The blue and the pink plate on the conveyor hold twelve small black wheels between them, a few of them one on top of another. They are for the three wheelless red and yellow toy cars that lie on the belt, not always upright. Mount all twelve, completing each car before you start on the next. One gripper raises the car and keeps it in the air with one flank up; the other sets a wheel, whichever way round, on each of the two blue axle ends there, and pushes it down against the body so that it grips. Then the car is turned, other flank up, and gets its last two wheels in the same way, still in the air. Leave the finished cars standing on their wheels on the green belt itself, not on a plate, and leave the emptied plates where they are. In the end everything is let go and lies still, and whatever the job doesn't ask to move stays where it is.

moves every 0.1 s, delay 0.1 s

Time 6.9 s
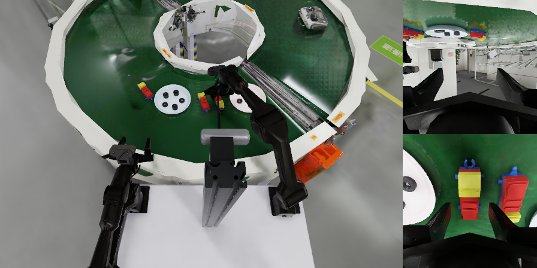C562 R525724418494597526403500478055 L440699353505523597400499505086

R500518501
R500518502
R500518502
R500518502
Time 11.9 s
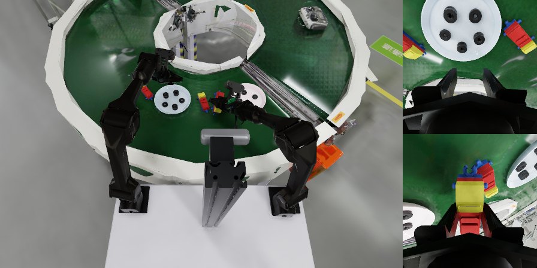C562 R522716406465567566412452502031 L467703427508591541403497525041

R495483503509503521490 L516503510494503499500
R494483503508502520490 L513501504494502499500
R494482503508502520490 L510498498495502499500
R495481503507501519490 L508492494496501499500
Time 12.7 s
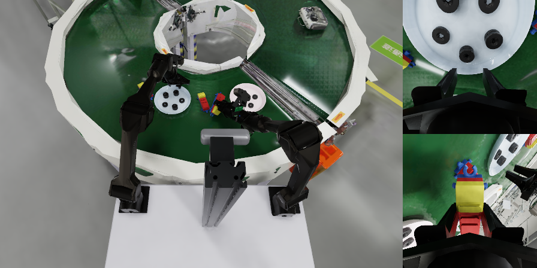C562 R521713402449547572433426502031 L471723434506595530404498528041

R497482503505501520490 L504463489
R496485502504501520490 L504462489
R496487501504500521490 L504463489
R497488502504501519490 L504463489
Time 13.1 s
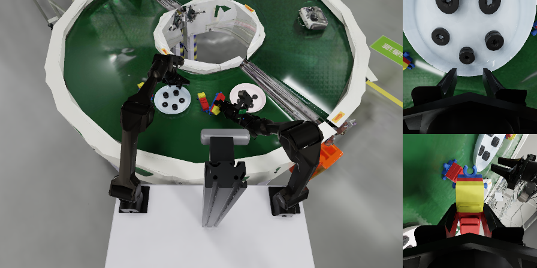C562 R520711401442537573448415501031 L472722434507595529404498528041

R497487501503500521490 L504464490
R498486500503500523490 L503469493
R498486502503500520490 L501479496
R499488503504500514490 L500490498
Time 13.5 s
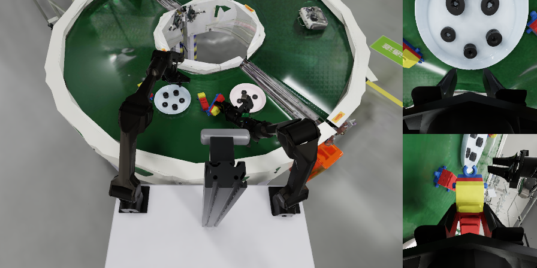C562 R519710399437528573462408502031 L473714432508595531404499528041

R500488506505501508490 L499498499
R501490506505501506490
R501491506504501505490 L500502500
R501491506504501505490
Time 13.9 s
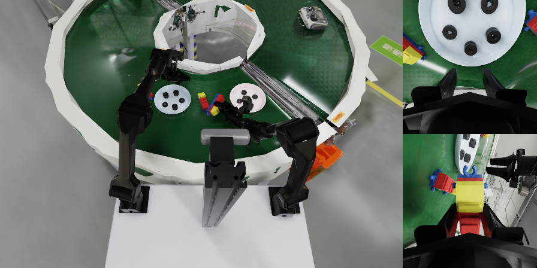C562 R519709399436525573465406501031 L473713432508595532404499528041

R501491505504501504490 L499502500
R500492504503501503490
R500493504502501502490
R501496503
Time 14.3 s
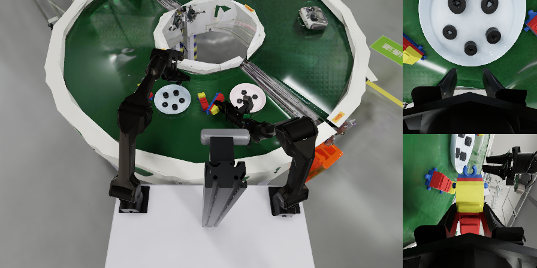C562 R519708400436521573468405499031 L473713432508595532404499528041

R500497502
R500498502
R500498501
hold
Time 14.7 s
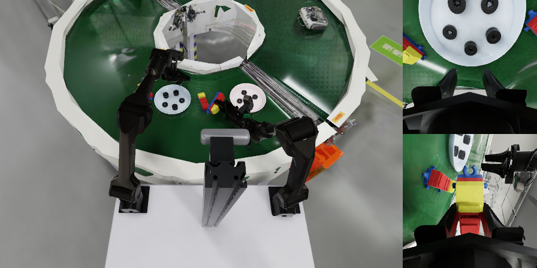C562 R519707401436521574468405499031 L473713432508595531404499528041

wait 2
L499510500498500500500
L499519500497500501500
L498526500496500501500
L498528501496500501500
L498522503497500501500
L499517503
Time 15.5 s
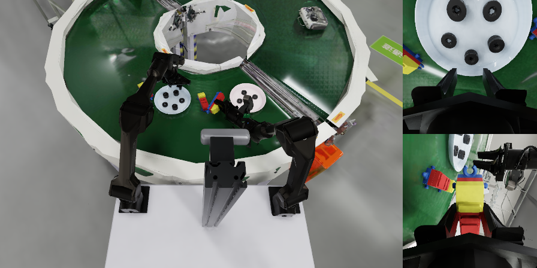C562 R519707401436521574468405499031 L473721431507596526404499528041

L499513503
L499510504500500500500
L499510503
L499511502
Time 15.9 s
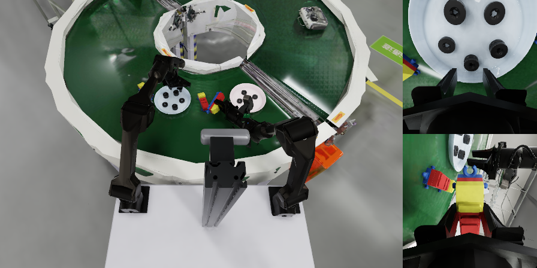C562 R519707401436521574468405499031 L472725431507597525404500528041

L500509502
L500510502
L500509502
L500507502
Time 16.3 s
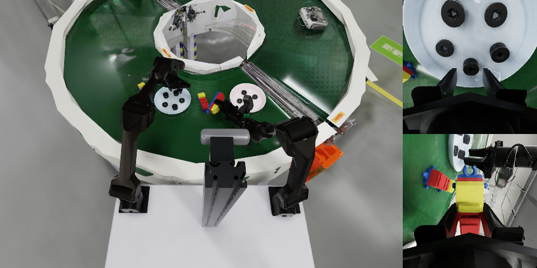C562 R519707401436521574468405499031 L472728431507597525404500528041

L499504502
L499502502
L500502501
L500502501
L500502501
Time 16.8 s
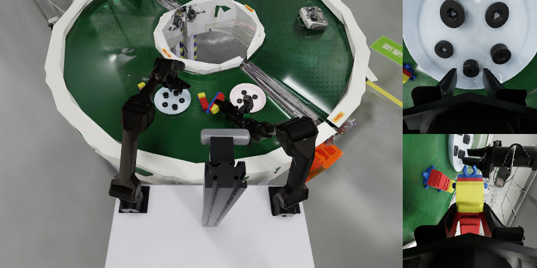C562 R519707401436521574468405499031 L472729431507597525404500528041

L499501501
hold
hold
hold
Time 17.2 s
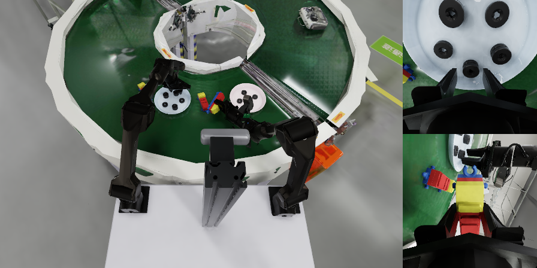C562 R519707401436521574468405499031 L472729432507597525404499528041

hold
hold
L500499500
L500498501
L500498500
L500498500
L500498501
L500498500
L500498500
L500498501
L500498501
L500498500
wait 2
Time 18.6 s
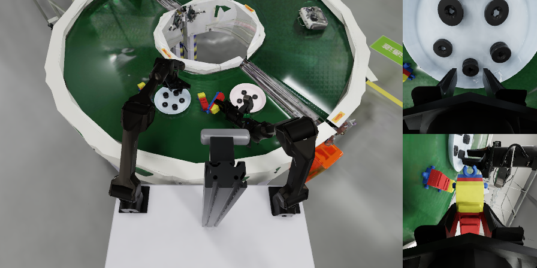C562 R519707401436521574468405499031 L472729432507596525404499528041

hold
hold
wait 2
L500500500500500500474
L500500500500499500474
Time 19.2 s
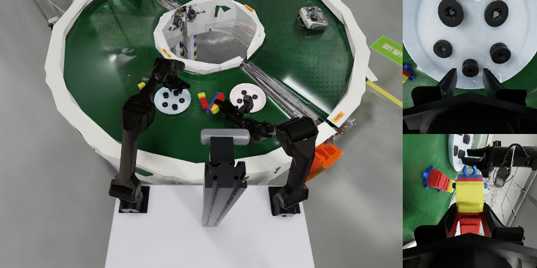C562 R519707401436521574468405499031 L472729432507597525404499528029

L500500500500500500487
L500500500500500500490
L500500500500499500490
L500500500500500500490
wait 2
L501486500501500500490
L502472499502499499490
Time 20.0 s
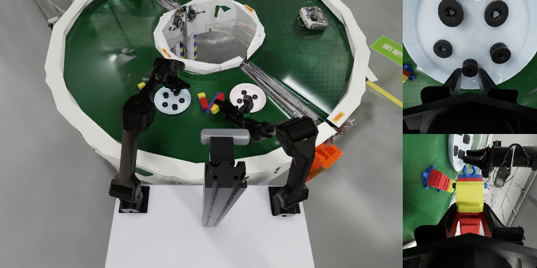C562 R519707401436521574468405499031 L472728432507597525404499528027

L511461494503500496490
L520453491504501494490
L536452483503503490490
L550455476502504487490
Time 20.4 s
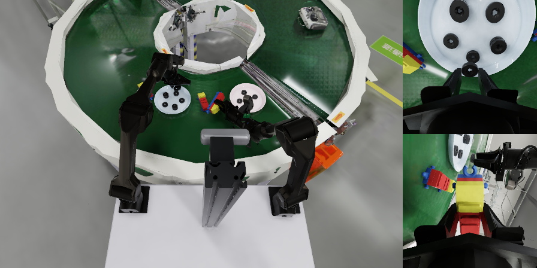C562 R519707401436521574468405499031 L475716430511596527404503528027

L559457471501505485490
L561459468501505484490
L561462467500505484490
L562463467500505483490
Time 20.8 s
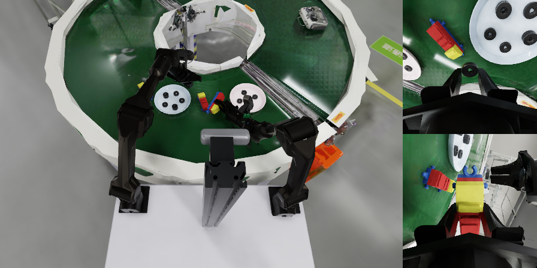C562 R519707401436521574468405499031 L493701420528592528407518533027

L556474474500504487490
L548484481500502491490
L539492488500501495490
L532494493501500496490
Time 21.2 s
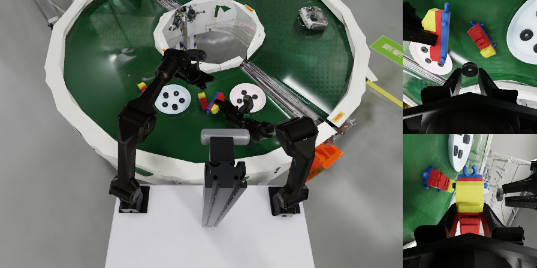C562 R519707401436521574468405499031 L507695412537589525411527536027

L525495497501500497490
L520501499
L516506501
L515508500
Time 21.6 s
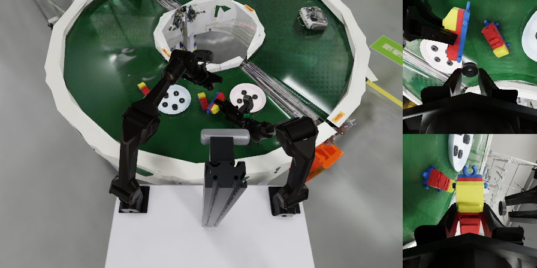C562 R519707401436521574468405499031 L513694410538589526411528536027

L514508501
L514507502
L514507503
L514508503
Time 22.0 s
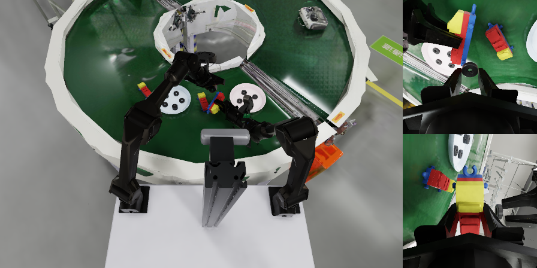C562 R519707401436521574468405499031 L516695409538589525411528536027

L512507504
L510505504
L508504504
L507503504
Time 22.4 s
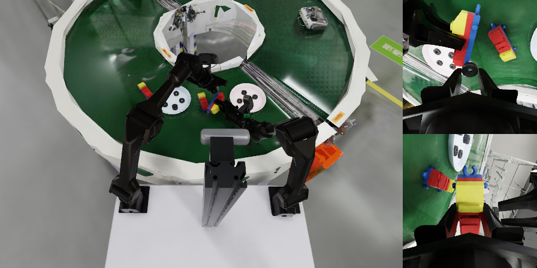C562 R519707401436521574468405499031 L517696408538589525411528536027

L507503505
L507503505
L505503504
L503501502
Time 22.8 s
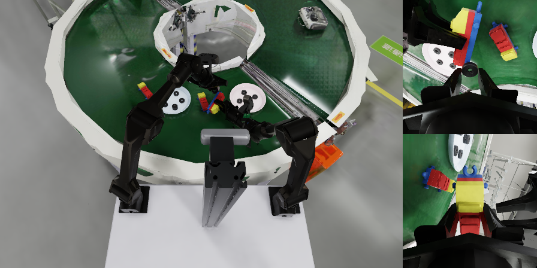C562 R519707401436521574468405499031 L518697409538589526411528536027

hold
hold
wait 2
L502502497
L503503496
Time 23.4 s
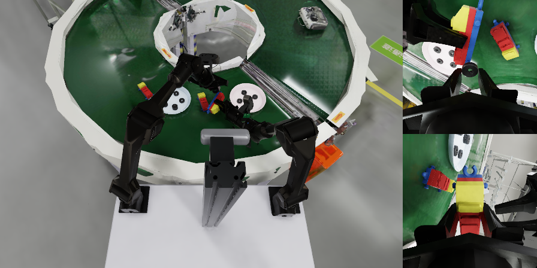C562 R519707401436521574468405499031 L519697410539588526411528536027

L503503497
L502501498
L501499500
L500498500
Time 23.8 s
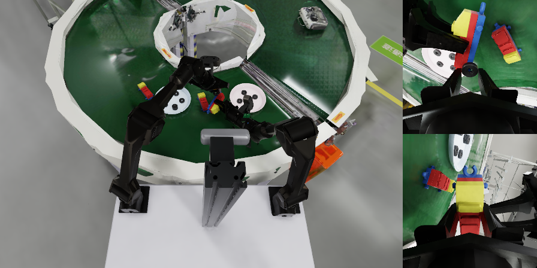C562 R519708401436521574468405499031 L520700409539589526411528536027

L500498499
L500499499
L500500499
L500500499
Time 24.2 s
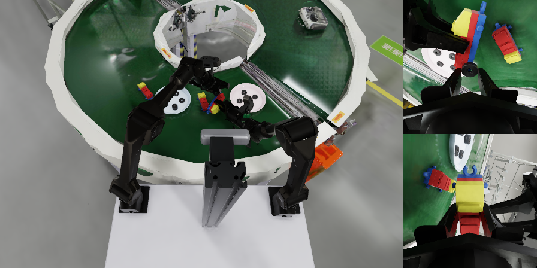C562 R519708401436521574468405500031 L520700409539588526411528536027

L500501499
L500502498
L500504498
L500505497
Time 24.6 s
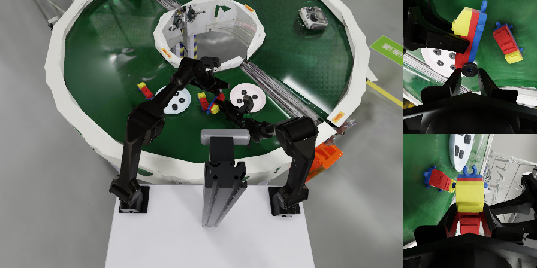C562 R519708401436521574468405500031 L520700409539588527411528536027

L500507497
L500508497
L500509497
L501512497
